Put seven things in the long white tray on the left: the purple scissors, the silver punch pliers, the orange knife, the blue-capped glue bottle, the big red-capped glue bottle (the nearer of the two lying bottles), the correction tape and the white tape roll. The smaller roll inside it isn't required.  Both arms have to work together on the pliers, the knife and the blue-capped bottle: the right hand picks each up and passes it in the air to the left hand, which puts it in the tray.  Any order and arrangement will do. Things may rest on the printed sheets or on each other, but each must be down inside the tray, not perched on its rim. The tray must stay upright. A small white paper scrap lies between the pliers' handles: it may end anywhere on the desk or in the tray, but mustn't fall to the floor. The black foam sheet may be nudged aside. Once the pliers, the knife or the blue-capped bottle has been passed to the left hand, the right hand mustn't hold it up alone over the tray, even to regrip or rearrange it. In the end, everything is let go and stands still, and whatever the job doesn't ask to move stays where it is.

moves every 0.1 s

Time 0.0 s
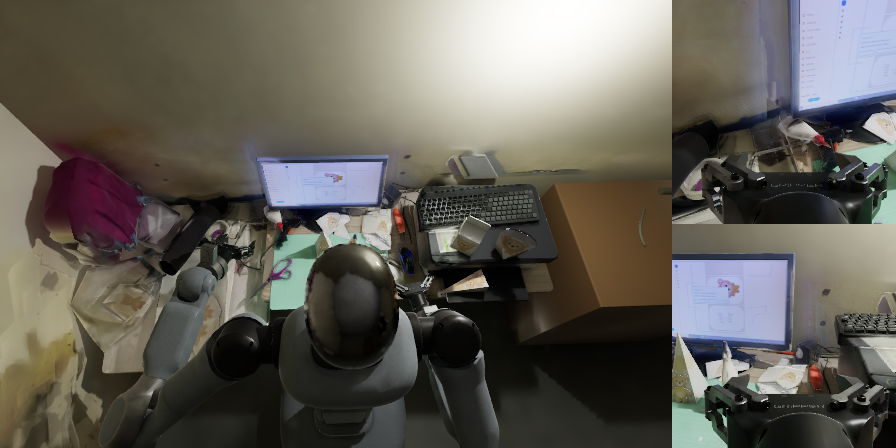C562 R559790363484526595598498517102e585738209 L421789389519557580597500477102e386740240

R491504505498498499467 L504508492497504501460
R482509509496496499468 L507516484495508503460
R466512517493493498477e520531525 L510529472490514505460e475455506
R455517522491491497494e522543536 L515537463487519507470e468445514
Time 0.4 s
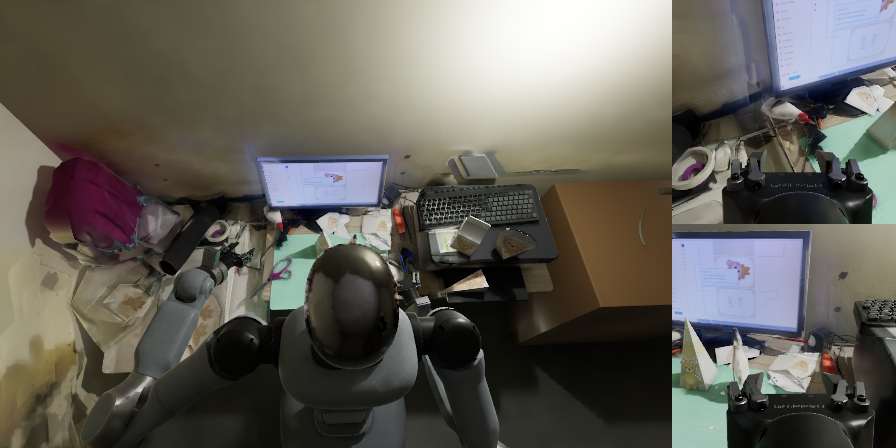C562 R550796367479536591597498524071e588746215 L425797380528565570592502461056e380730242

R446515527491489497500 L516543457485522508481
R446518528490489497500 L517545454484523508491
R453515525492490497500 L513539461487519507500
R460512521493492497500 L511532468489516505500e482472532
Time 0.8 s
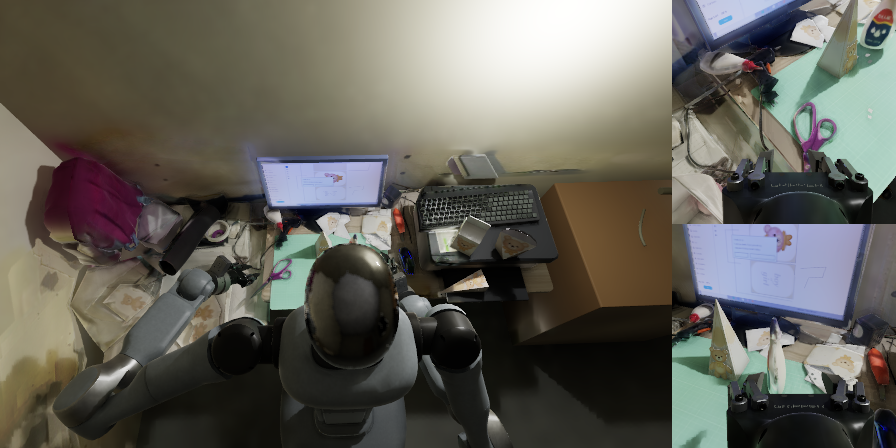C562 R531804377469550581593498538071e590765233 L431813363537580546576502435043e372716251

R472509515495495498500 L508523476492511504500e486477528
R480505511497496500500e504517527 L505515485495507503500
R491504504e507507515 L502508492497503501500
R498501502 L500504497
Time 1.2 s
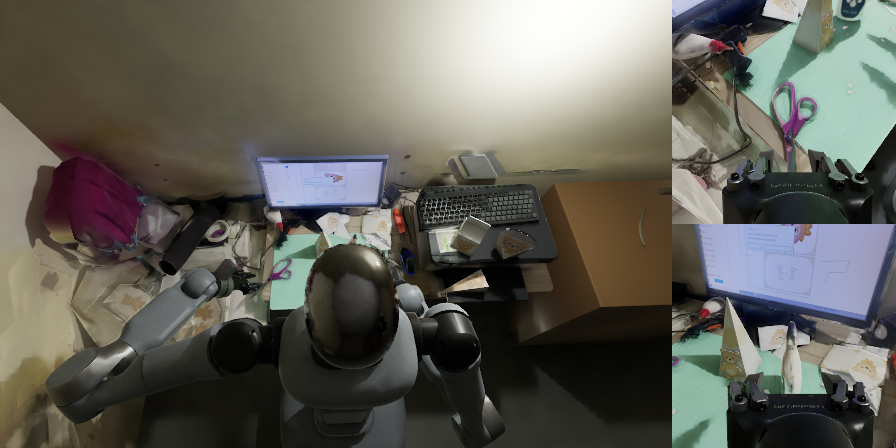C562 R525805381465553577591499542071e591772242 L433818358539584538570500429043e368710259

hold
hold
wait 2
R496506506 L504510504
R493510512 L508519509
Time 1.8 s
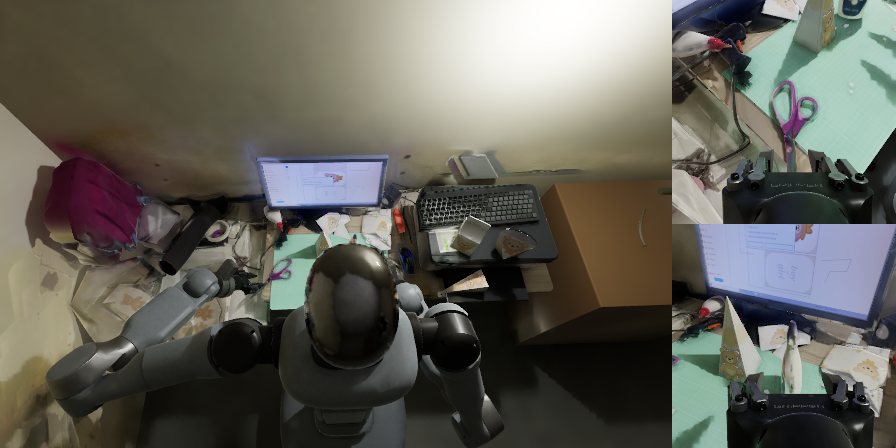C562 R524807383465553577591499542071e590774245 L434821359539584538571499429043e367708266

R489515521 L511528513
R486518526500499500500e497517532 L512535515500499501500
R487517525e500514531 L507531510
R490515521 L503525503
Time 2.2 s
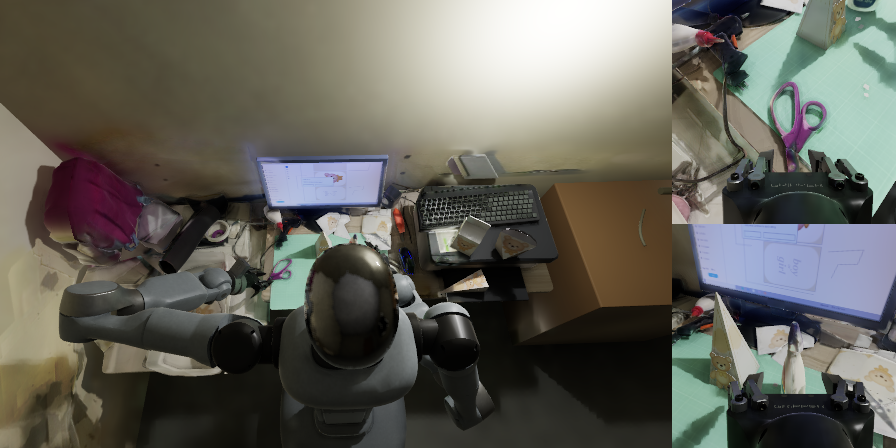C562 R519813392464554577590499543071e589779254 L439832365538584539571500430043e366697297

R493510514 L503515501
R494507510 L502507503
R497503506e505502509 L500503501
R498500502e506500506 L498502499
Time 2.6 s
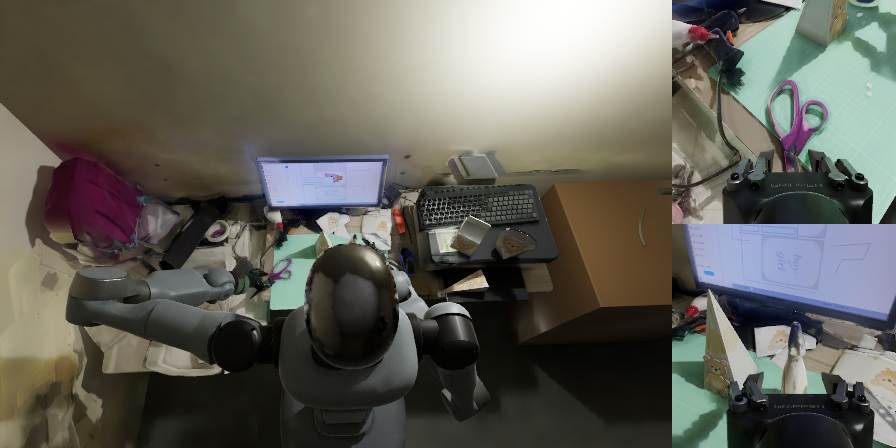C562 R518816395464554577590499543071e588781259 L441834366538584539571500430043e368696304

L497502498
L497502498
L498502498
L498502498
L498502498
L498502498
L498502498
L498502498
L498502498
L498502498
L498502498
R500501500500500500460 L498502498500500500463
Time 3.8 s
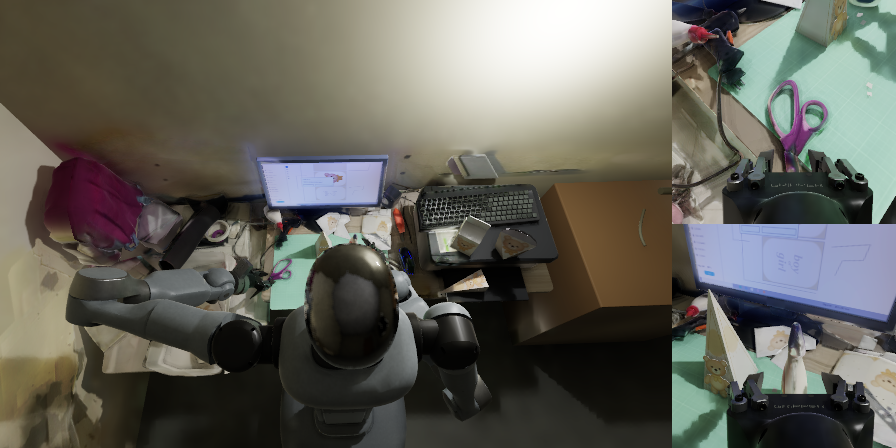C562 R518815395464553577590499543065e589781259 L441834366539584538571500429037e368696304

R500501500500500500460 L498502498500500500463
R500501500500500500460 L496501499500499501474
R500501500500500500471 L498500500500500501483
R500501500500500500483 L498500500500500501484
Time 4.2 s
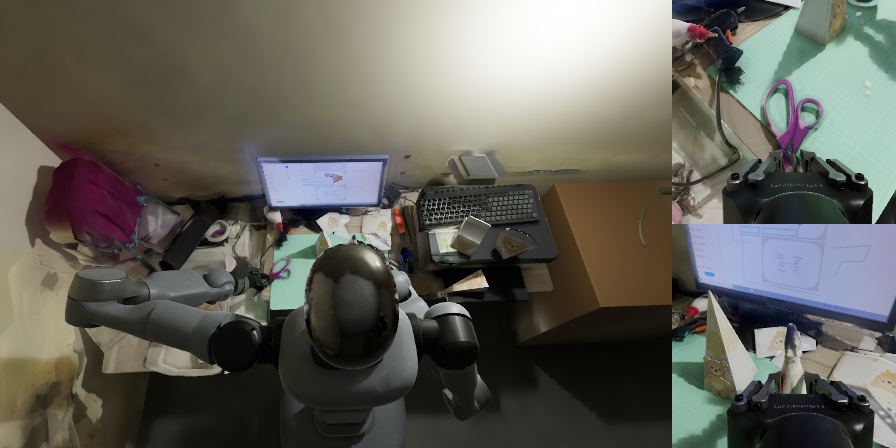C562 R518815396464553577590499543028e589781259 L441834365538584538571500430023e368696304

R500501500500500500484 L498500500500500500484
R500501500500500499484
R500501500500500499484
hold
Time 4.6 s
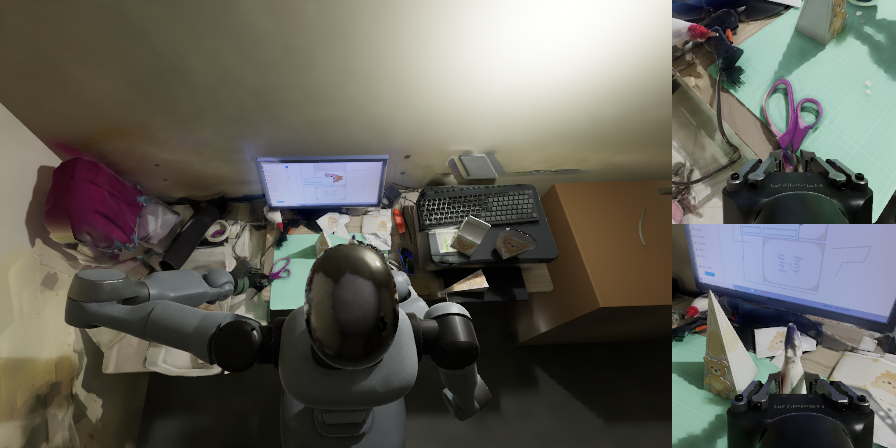C562 R517815396465553577590498543028e589781259 L440834365538584538571500430023e367697301

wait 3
R500490499 L500489499
R498479499 L500478498
R493468492496499508490 L504459497
R488461486493499515490e541489522 L504446496501499498490
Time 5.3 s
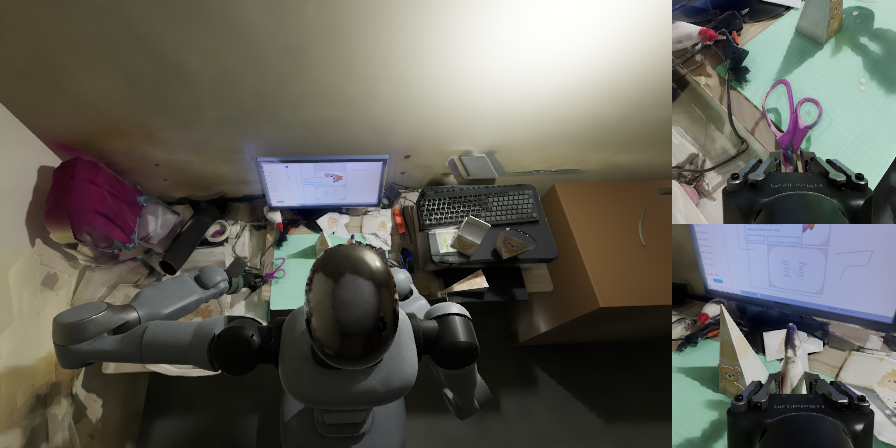C562 R515809392460556573590508543028e591780260 L436826361536586536571500430023e366703279

R491469480490499518490e545485515 L493452488502494497490
R489480474488496520490 L478460482504492498490
R488485472486497523490 L462478467502490499490e530494427
R491487473485499522490 L457485464502490499490e531481437
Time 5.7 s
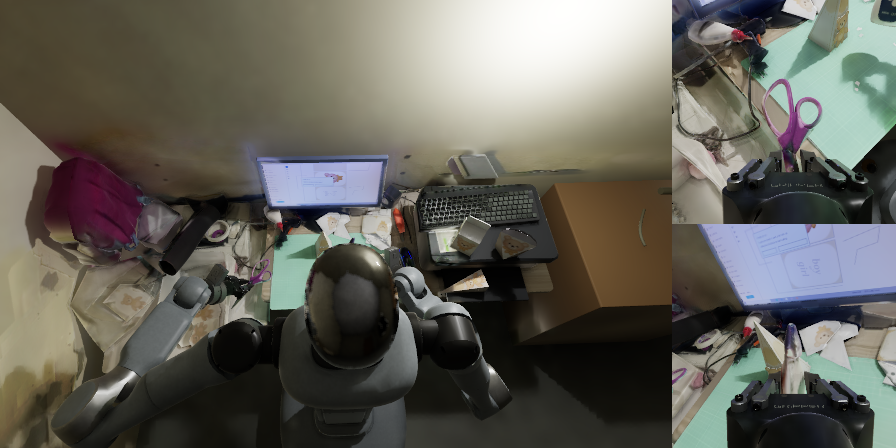C562 R509803381440553560580543541028e601776259 L424814351533584542579499439022e377714241

R486488475485499522490e512490491 L452490461501490500490
R482489477485498523490e511492496 L451490462501489500490
R476493483485498523490 L449491462501489501490
R470495488485499522490 L449491462501489501490
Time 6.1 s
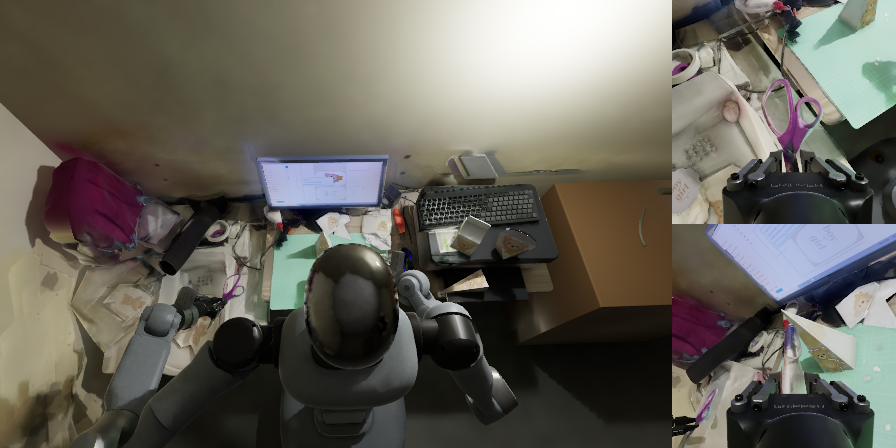C562 R500800371423542547559575530028e602774257 L404811335526584547588499452022e391708220

R461494493484499523490e488511512 L449491461501489500490
R455494495484498524490e490512520 L448491461501488500490
R455498496485497522490 L449500462500488500490e530505479
R454497497485498522490 L451507464500490500490e525514484
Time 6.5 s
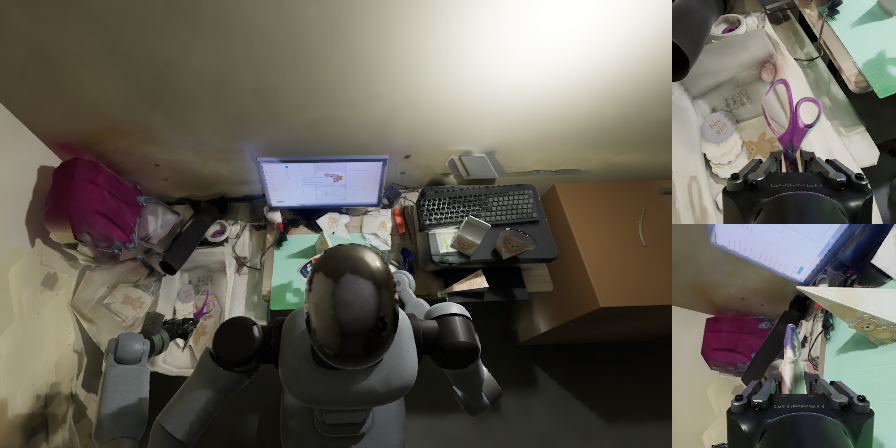C562 R482799369410523537529595512028e595779263 L383811319518585550595499467022e402706210

R460496498487499519490e484511518 L463529477501493501490
R466497498489499516490e495507521 L475549487501495501490
R478499499493499510490 L491558496
R485499500495499507490 L493557501
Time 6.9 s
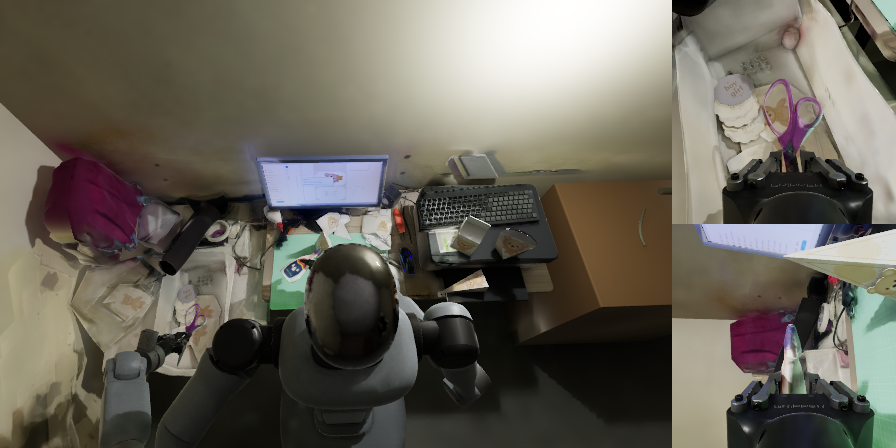C562 R470799368406510533510599499028e591782268 L374831313514584552596500473022e402715211

R492496502498500505490e509499515 L497546503
R497496502e519496519 L497537503
L498524504
R500497500 L499515505
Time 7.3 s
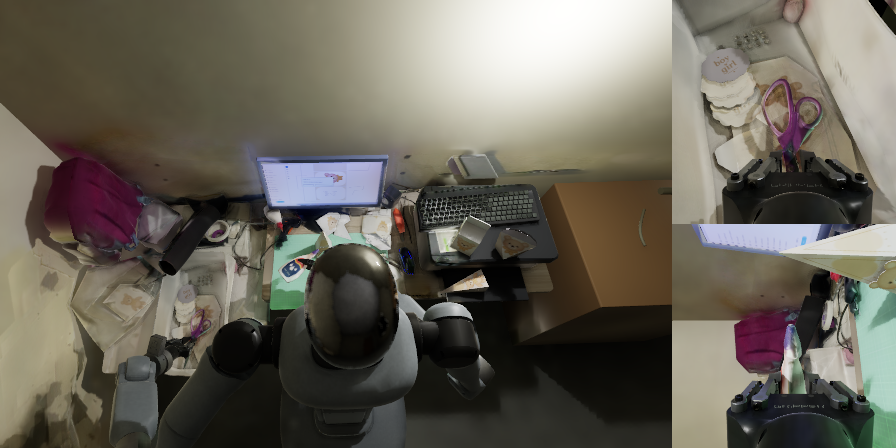C562 R469798368406508533508600498028e595782273 L373845313515585551596499474022e400724215

R500496501e511497510 L499505505
R500496502e511497510 L500499505
R500498500 L500497505
R499497500 L500496505
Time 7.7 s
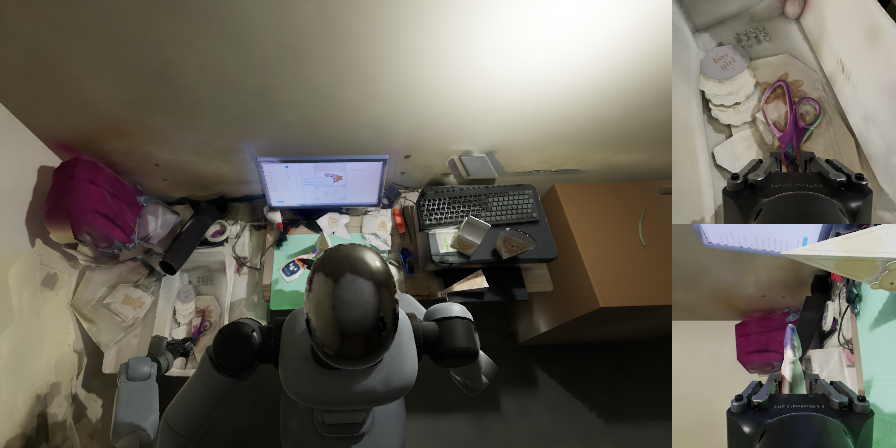C562 R469798368406508533507600498028e597781275 L373847313515585551597499474021e400725215

R499497500 L500496505
R500498501 L500497505
L500497505
L500498504
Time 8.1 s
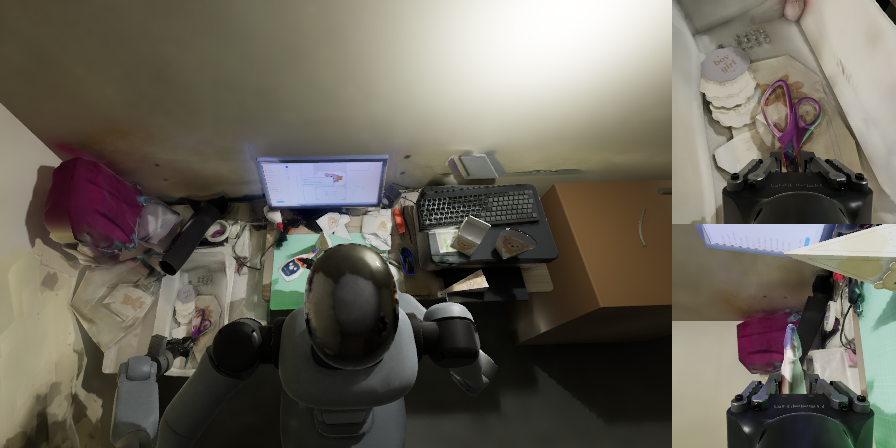C562 R469797368406507533507600498028e597781275 L373846314515584552596500473021e399725216

L500498503
hold
hold
hold
hold
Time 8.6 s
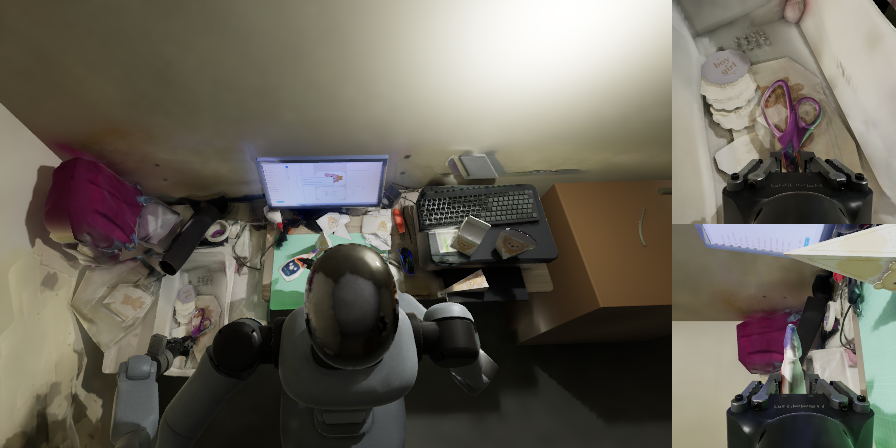C562 R469797368406507533507600498028e598781275 L373846314515584552596500473021e399724216

L500499500500500500540
L500497500500500500540
L500490500500500500540
L501484498500500500535
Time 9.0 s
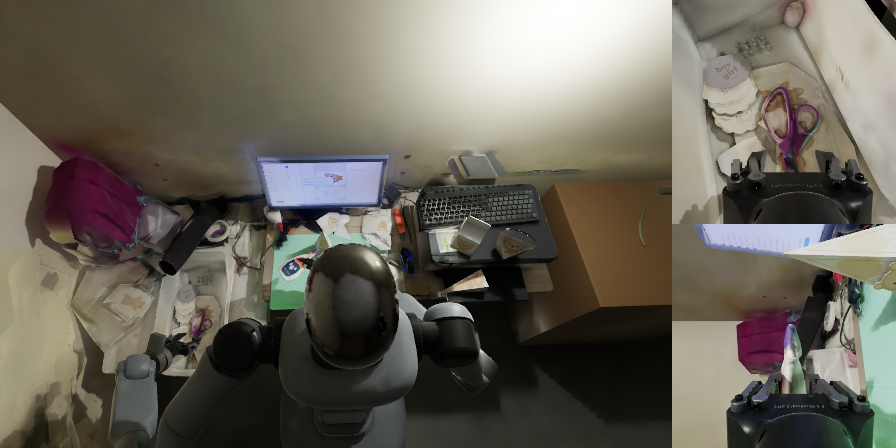C562 R469797368406507533507600498028e598781275 L373843315515584552596500473065e400722215

L503467499500501500522
L505453500500502499512
L507439504500503499500
L510433504500503499500
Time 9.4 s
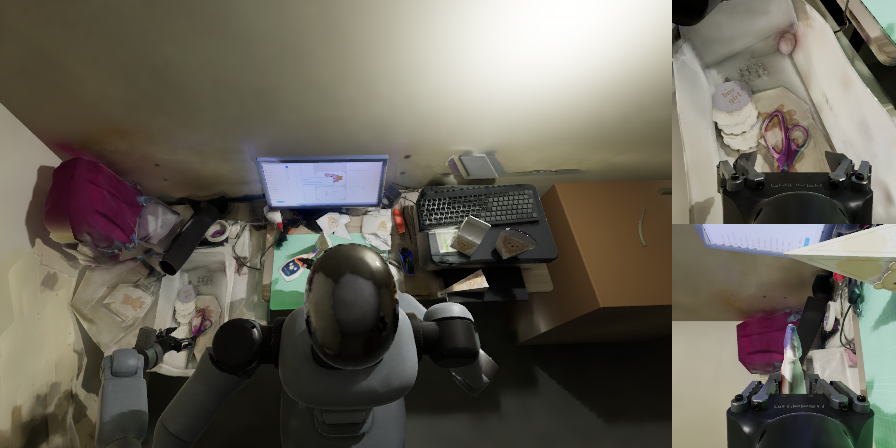C562 R469797368406507533507600498028e598781275 L375823315518584552595499470082e402713211

L519433509501506499500
L526437513501507499500
L541454522501509498500e507498495
L554469528501511497500e501510500
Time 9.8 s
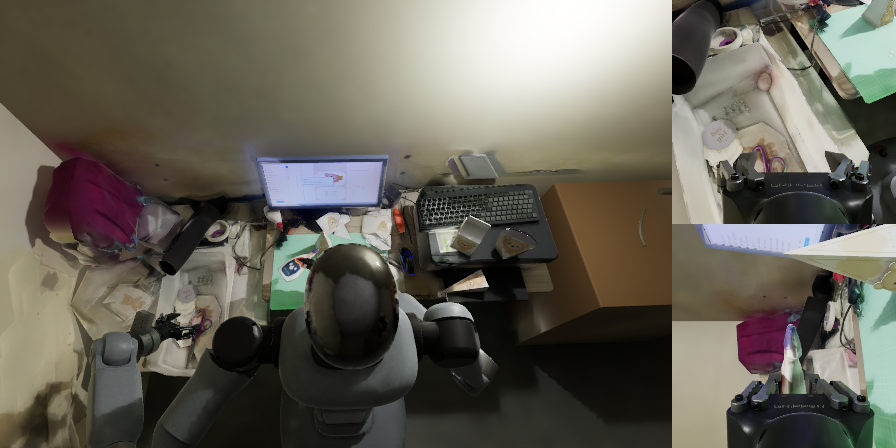C562 R469797368406507533507600498028e598781275 L388801321525583550592496460082e404706209

L562479534502513497500
L563484534502513497500
L564487534502513497500
L564488533501513497500
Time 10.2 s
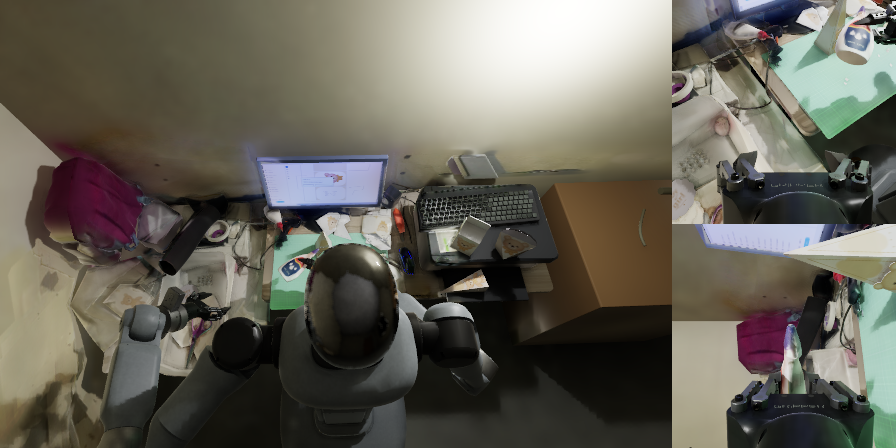C562 R469797368406507533507600498028e598781275 L413794334537581546583494444082e396709215

L565487533501513496500
L564487532502513496500
L562488531502512497500e457498547
L562488531501512497500e454492558
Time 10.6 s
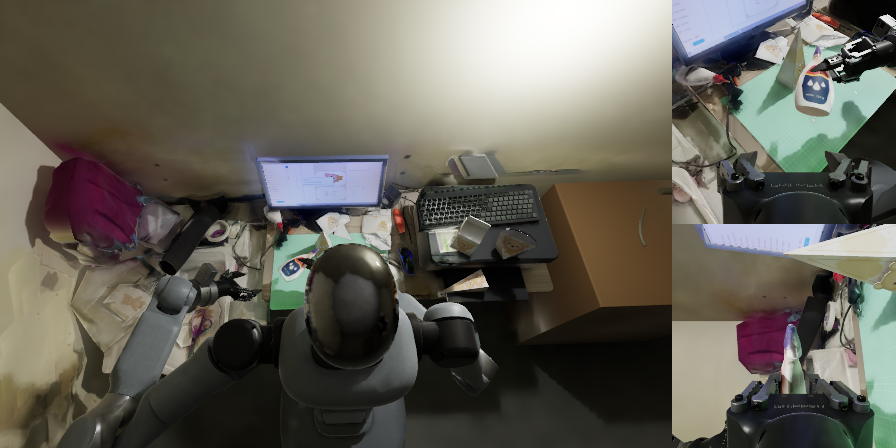C562 R469797368406507533507600498028e598781275 L439789347549577541572491431082e382712231

L554492524500511497500
L544493521500509498500
L530495515500506499500e479490542
L520496510500504499500e485486531
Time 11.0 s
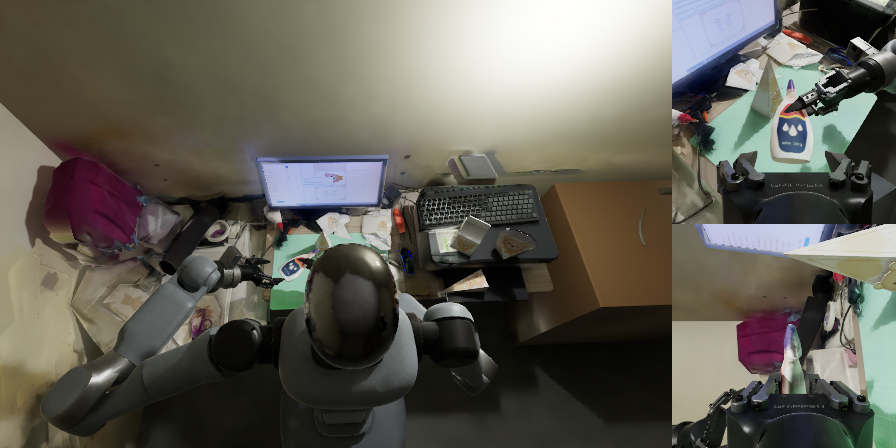C562 R469797368406507533507600498028e598781275 L456785355556575535563489423082e371710251

L508501503
hold
L498502500
L498501500
L498501500
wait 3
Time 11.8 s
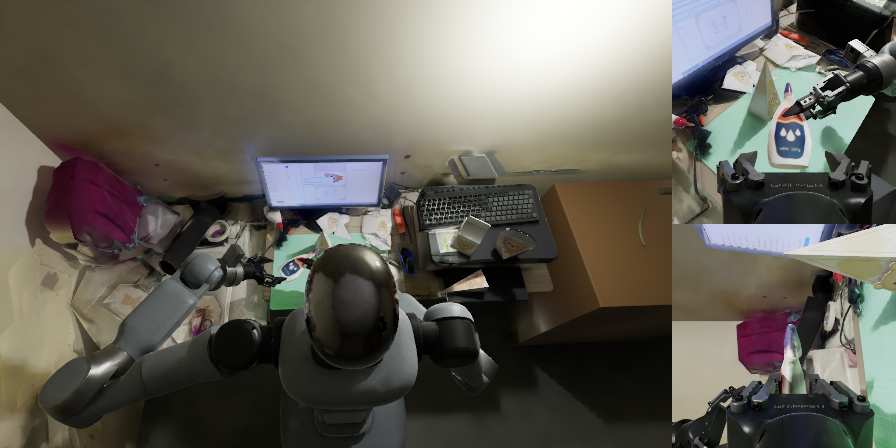C562 R469797368406507533507600498028e598781275 L457786355556576534562489422082e369708256

hold
L506510504500500500510
L513520509500499500510
L518528510500499500507
L520531512
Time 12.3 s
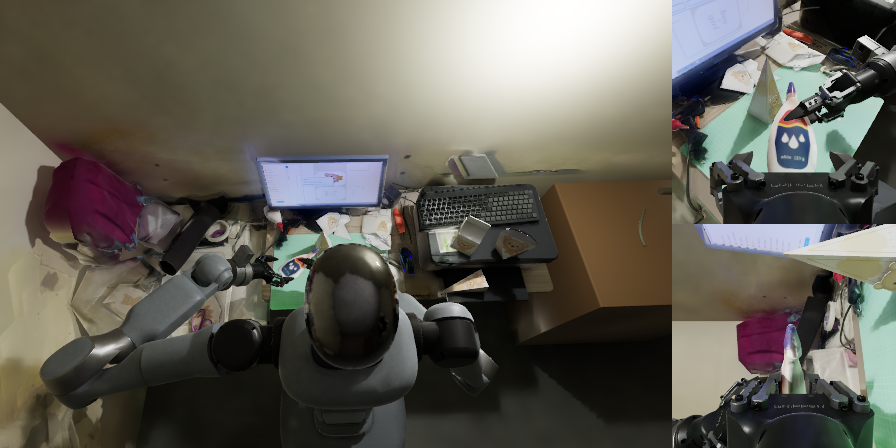C562 R469797368406507533507600498028e598781275 L463794359556575536563490423092e366705266

L515525508
L509517504
L504508502
L502503500
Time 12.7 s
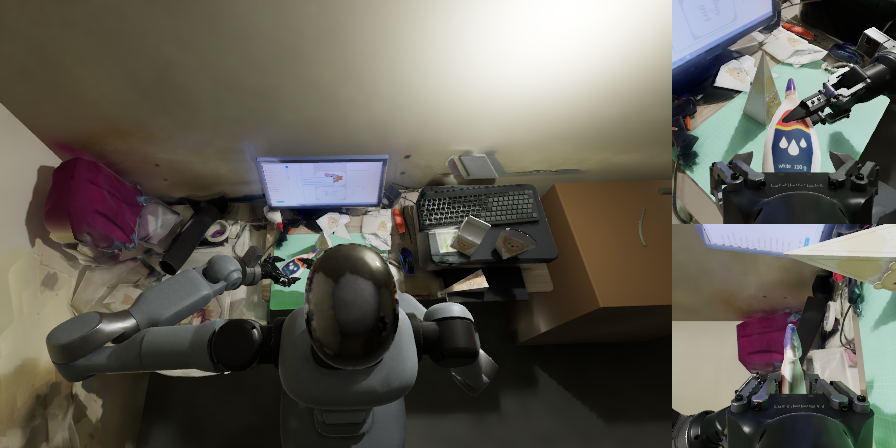C562 R469797368406507533507600498028e598781275 L466799361555575535563489423092e365703277

L500501500
hold
hold
L500500500500500500460
L500500500500500500460
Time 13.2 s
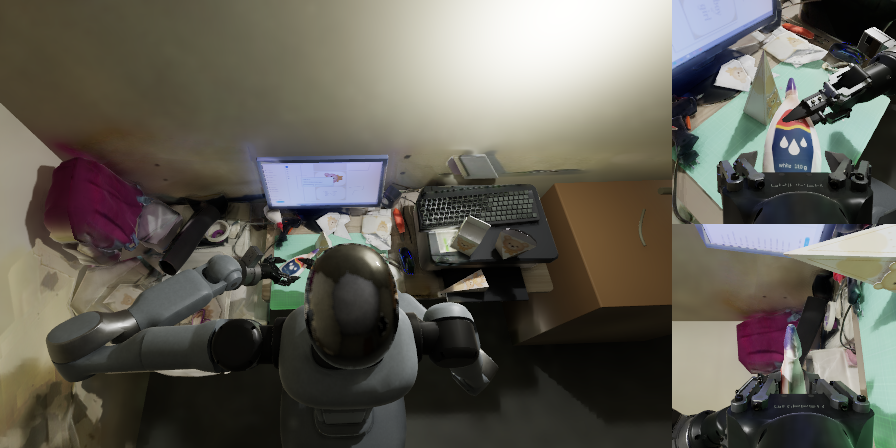C562 R469797368406507533507600498028e598781275 L466800361555575535563489423072e365703278

L500500500500500500466
L500500501500500500486
L500500501500500500486
L500500500500500500486
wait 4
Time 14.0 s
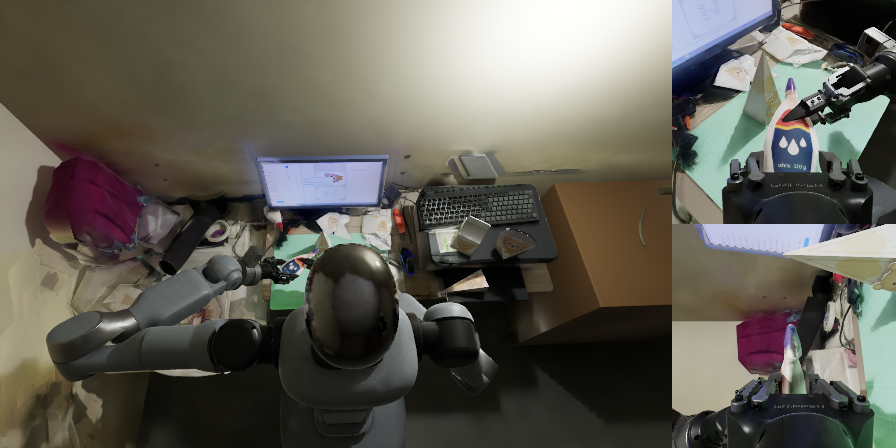C562 R469798368406507533507600498028e598781275 L466800361556575535563489423063e365703278

R501500499500500500540
R502500499500500500540
R510500496500500500535e521491509
R517500494500500500515e530486510
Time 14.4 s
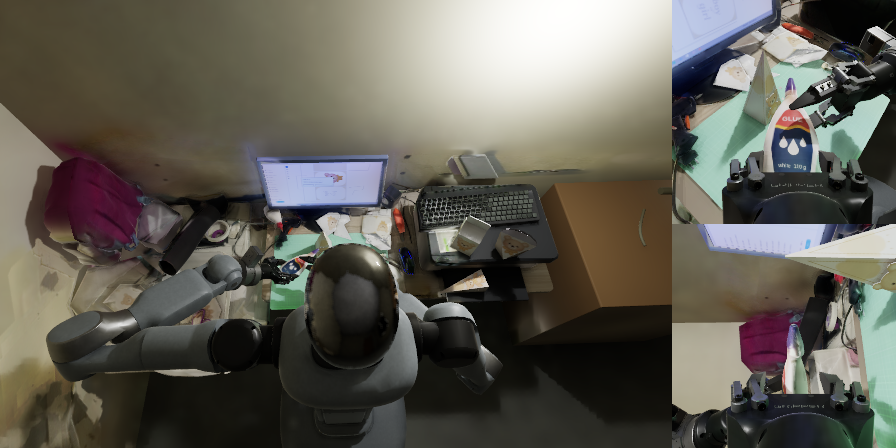C562 R471797368406506534506600498067e603778276 L466800361556575535563489423063e365703276

R535501489501499497500 L487500499500497501490
R548498485502499496500 L475502497500494501490
R554498490508498486500 L457503494501489501490
R551497496513496477500e556451511 L444504491501485502490
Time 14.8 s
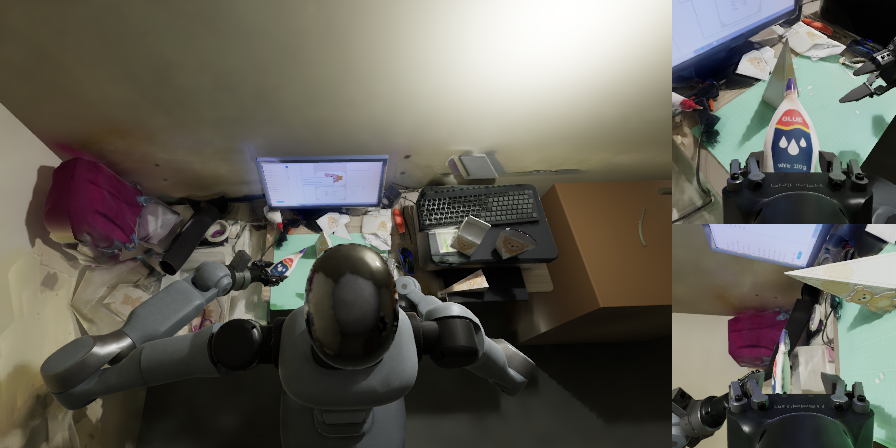C562 R490797363407518532520598505069e620766275 L453801360550576542572491431063e368706261

R546491501516495473500e552448519 L434505489501482502490
R543491501516494472500 L432505489502482502490
R540491502516494474500 L429506489501482503490
R542493503516495474500 L429506489501482503490e525496459
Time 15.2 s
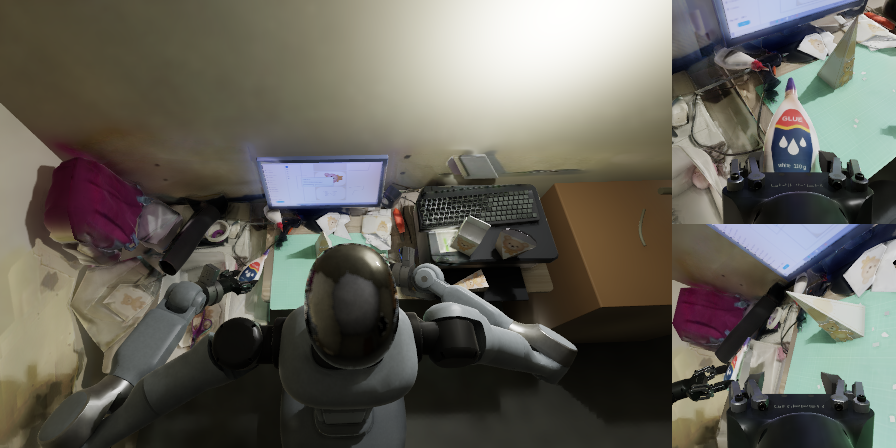C562 R508796363418547532555579526069e637746280 L425803356535576554587495451063e378707236

R546502504516495473500e527448513 L428505490501482503490
R549509505516494473500e523447512 L428507488501482502490
R556522508515495473500 L429511489501482502490
R559531509514495474500 L430517488501482502490
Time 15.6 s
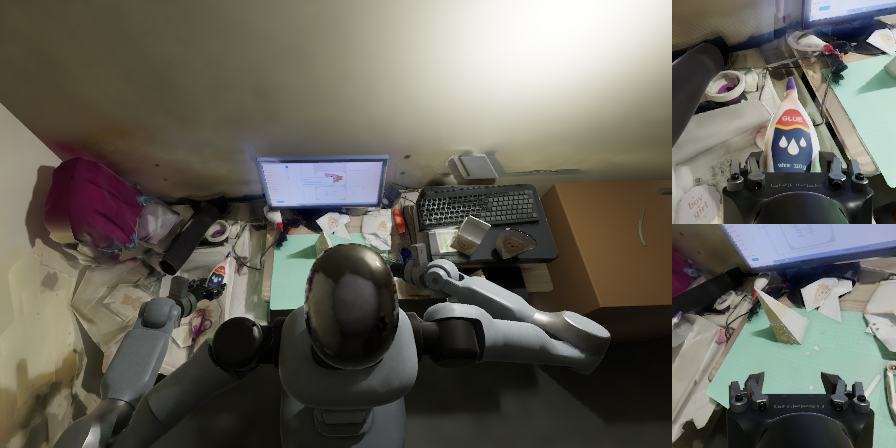C562 R529801366438568539577544545069e646727284 L397807353518576562597498475063e384707226

R561537509513496475500 L447536491501487502490
R561539510512496475500 L462555493500491501490
R554536508510497478500 L481566495499496500490e487526520
R547531506508498482500 L488567497e487529524
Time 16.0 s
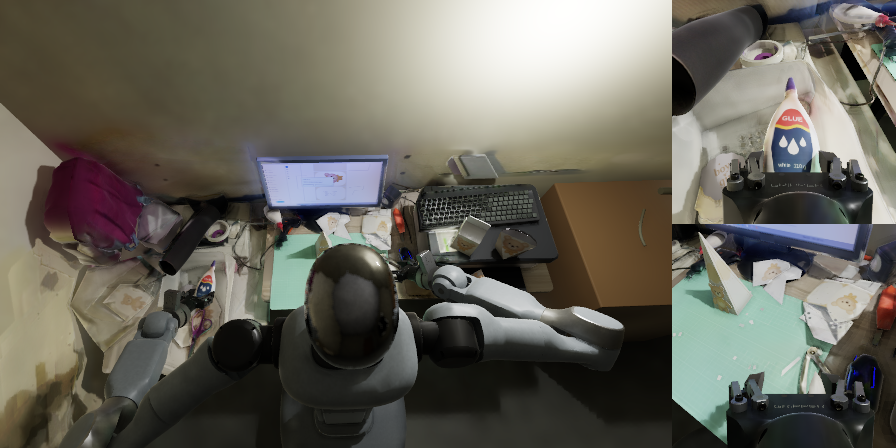C562 R552814370460578549583509555069e648718284 L384828352510576565599499485063e383715230

R533522503506498488500 L495557498
R523516502504499492500 L494547498
R511508501502500496500 L496531500
R505504500 L497521500
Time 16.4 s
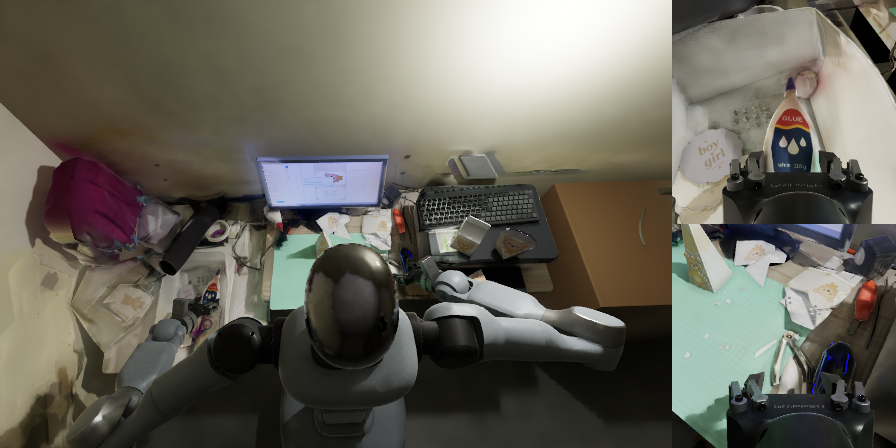C562 R559819370467579552583498556069e648716284 L383845351510576564599499486063e380722237

L498509501
L498503501
L499499502
L500499502
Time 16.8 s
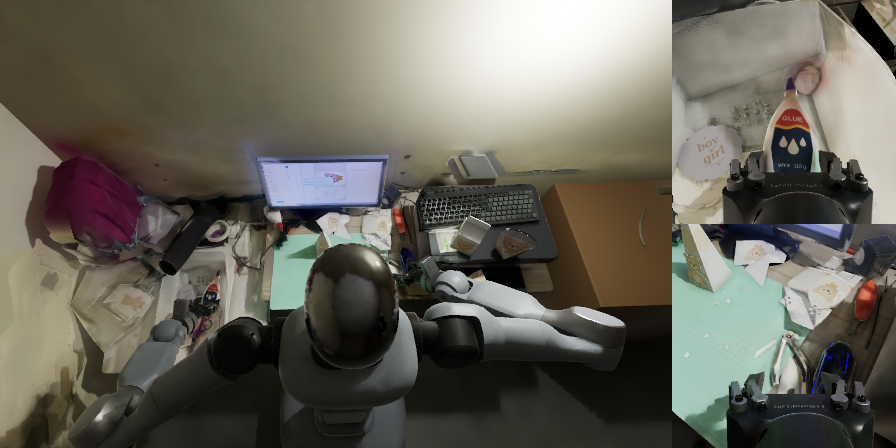C562 R560819370467579552583498556069e648716284 L383846351510576564599499486063e380724238

hold
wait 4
L500498501500500500516
L500497500500500500516
L500491500500500500513
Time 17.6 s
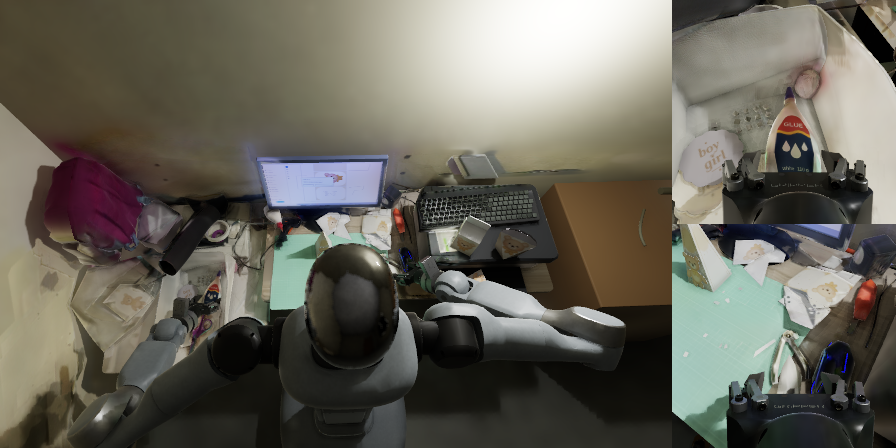C562 R560820370467579552583498556069e648716284 L382845352510576564599500485075e380723237

L500487498
L502470500
L505456501500499500500
L509441505501498500500
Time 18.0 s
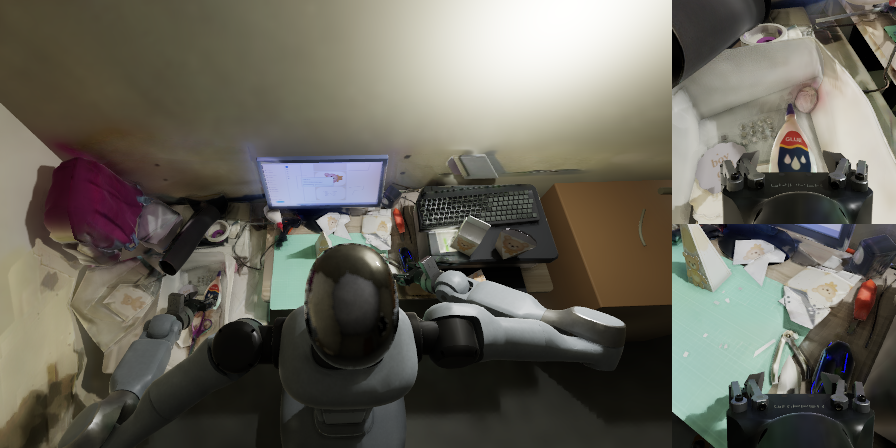C562 R560820370467579552583498556069e648716284 L383831352508576564599500487077e381717233

L512434507501497499500
L520437515501494499500
L527443521501491500500
L543463532502488500500
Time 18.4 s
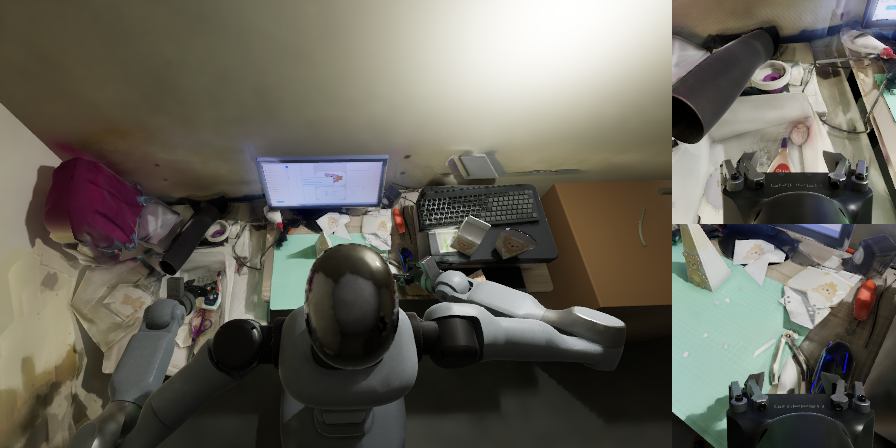C562 R560820370467579552583498556069e648716284 L389809358499576565600501500077e385715228

L552481542503484500500e481526530
L559496546502487498500e463523560
L556502549501489499500
L550507551500493499500
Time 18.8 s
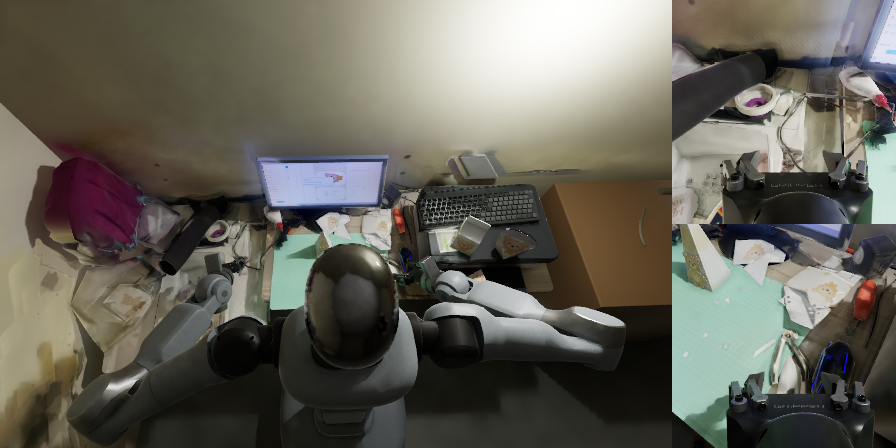C562 R560820370467579552583498556069e648716284 L410807378487574566598499520077e376727251

L545510551500496500500
L537512553500496501500
L543514559500495500500e538592560
L548512564500496499500e545581566
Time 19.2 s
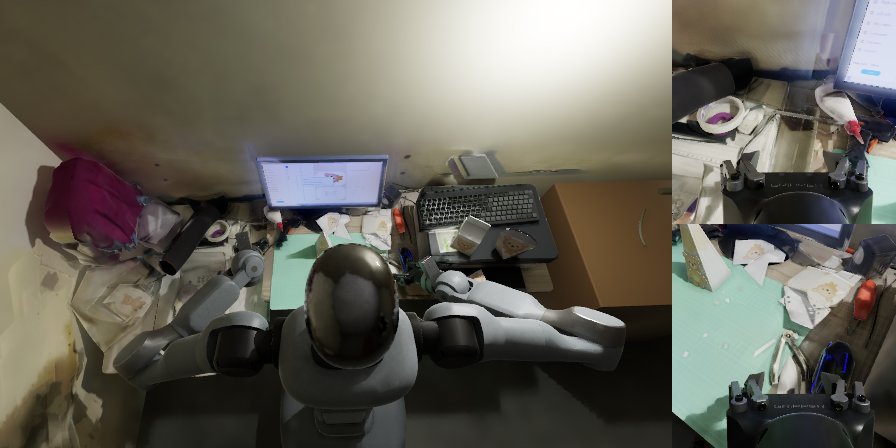C562 R560820370467579552583498556069e648716284 L427811398482574565596500526077e381750278

L543511559500497499500
L531511547500496500500
L527511538500497500500
L518509526499498500500e514505535
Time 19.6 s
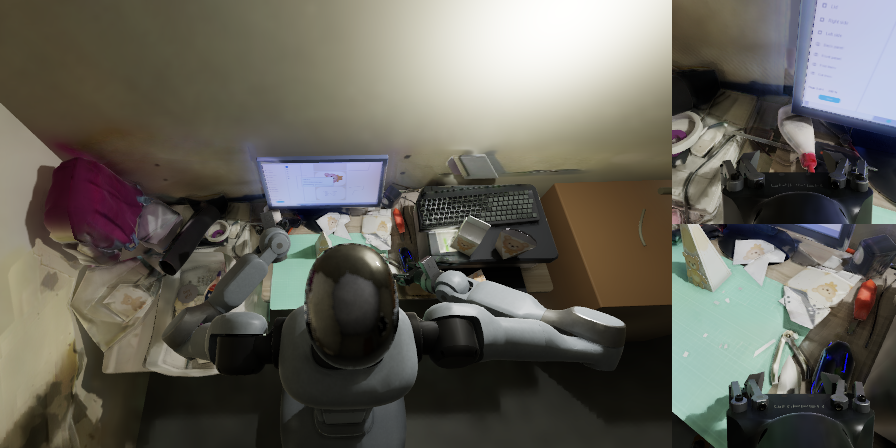C562 R560820370467579552583498556069e648716284 L441813416480573565595499530077e396766297

L511507517e503495528
L503504509
L502504502
L502503499
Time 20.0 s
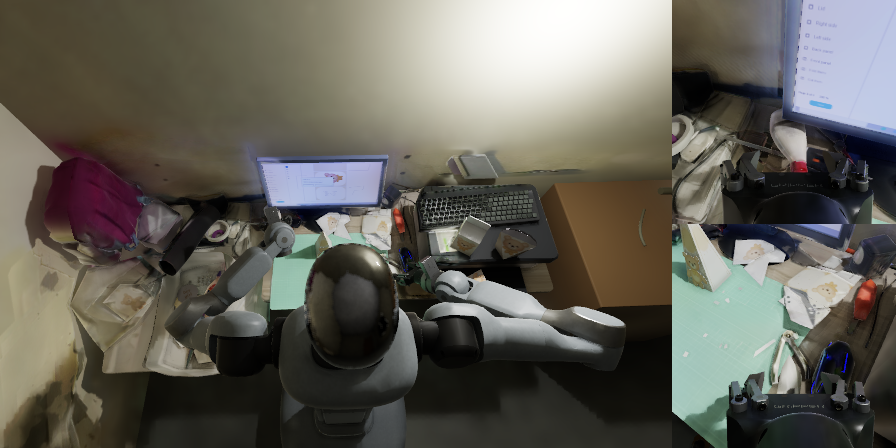C562 R560820370467579552583498556069e648716284 L442814420479574564595500531077e397765303

L502502499
L502502499
L501502499
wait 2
R495508505 L498507505500499500493
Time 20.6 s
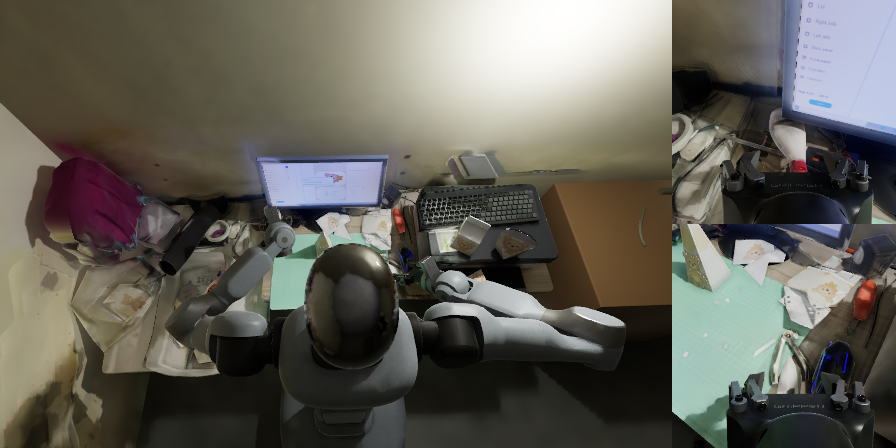C562 R560820371467579552583497556069e648718284 L442815420479574564595500531076e397765304

R490517510 L496514510500499500493
R484526515 L491521518500500500495
R483530519 L487526522e498494513
R486525516 L486525520e498493514
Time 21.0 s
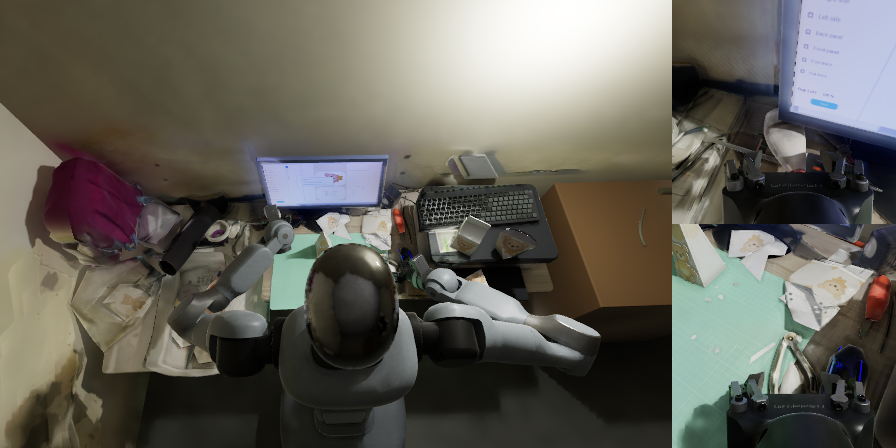C562 R555830376467579552583497556069e643734283 L441824427480574564595499531071e398765307

R489518512 L487521516
R494511507 L491513512
R496506504e498503510 L495509509
R498502502e501498509 L497504505
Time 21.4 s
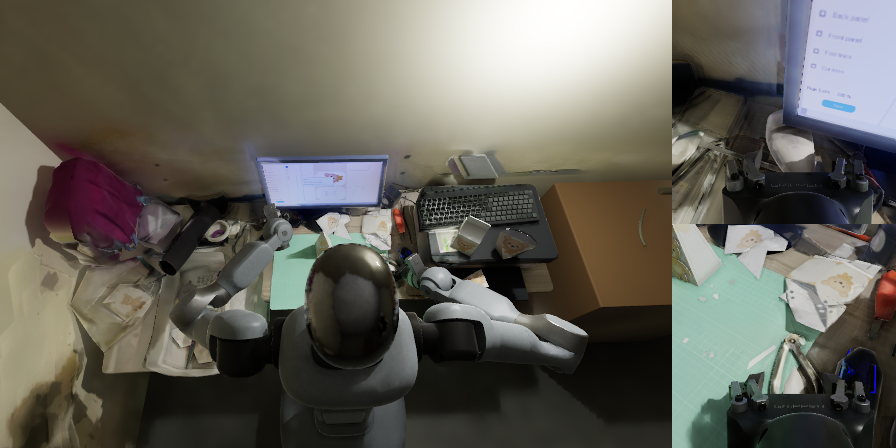C562 R553834379467579552583498556069e641740285 L438829431479574564595499531071e399764309

L498501502
hold
hold
hold
R499500500499500500460 L500499501501499500464
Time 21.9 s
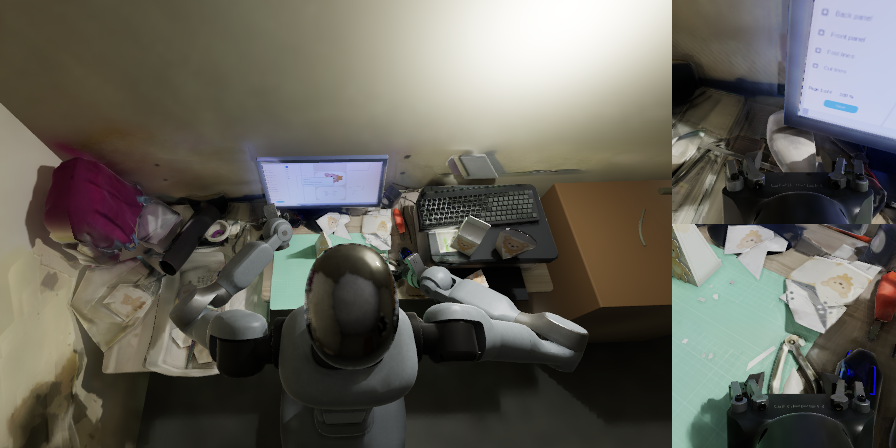C562 R553834379467579552583498556064e641739286 L438829432479574564595499532066e399765309

R499500500499500500460 L500499501500499500464
R500500500500500500464 L500500499500500500474
R500502499499500500481 L499501499500500500485
R500502498499500500484 L499501499500500500485
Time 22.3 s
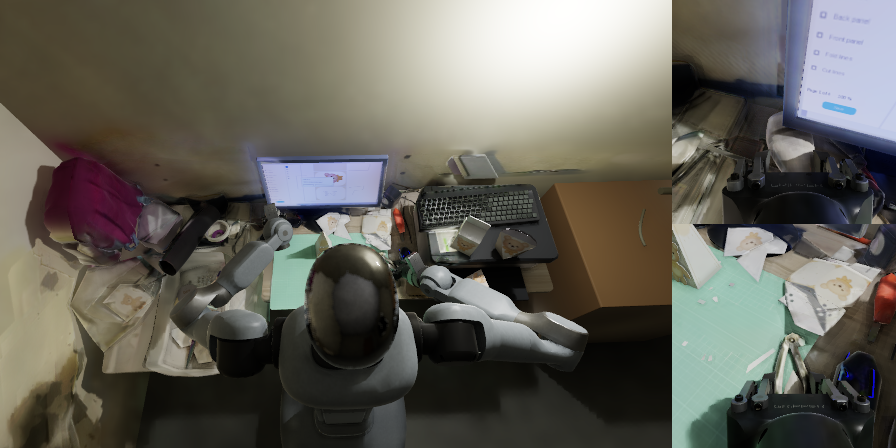C562 R552833380467579552583498556039e641739286 L438829432479574564595499532051e399765309

R500502498499500500484 L499500499500500500485
R500502498499500500484
R500502498
R500502499
R500502499
R500501499
R500501498
R500501498
R500501499
R500501499
R500501499
R500501499
R500501499
R500501499
hold
R499489498 L496493500
R497476497 L493486500
